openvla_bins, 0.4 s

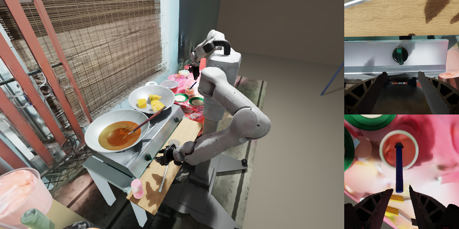R 251 -380 1693, 5 76 65, -32 -61 73, 32. L -88 244 934, -73 21 65, -47 54 -70, 56. Camera 1103, 0 -78 -62

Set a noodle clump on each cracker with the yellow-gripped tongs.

142 93 181 167 173 240 98 128 128 128 128 128 128 172
